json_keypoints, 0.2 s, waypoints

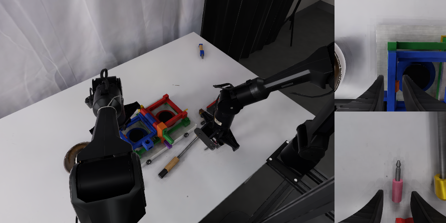R 203 -138 26, 0 0 -100, 100 -5 0, 34. L 401 123 108, 15 -2 -99, 4 -100 3, 23. Camera 0 227 697, 49 -37 -79, -60 -80 0
{"right": {"points": [203.4, -138.6, 145.7, 176.2, -137.2, 25.7, 230.6, -139.7, 25.7]}, "left": {"points": [382.5, 124.8, 226.3, 401.8, 101.3, 108.2, 400.1, 143.8, 107.2]}}

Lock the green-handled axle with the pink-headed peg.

{"right": {"points": [203.1, -137.6, 137.0, 175.7, -136.2, 16.9, 231.2, -138.6, 17.1]}, "left": {"points": [382.7, 124.8, 226.3, 401.9, 101.7, 108.3, 400.3, 143.3, 107.2]}}
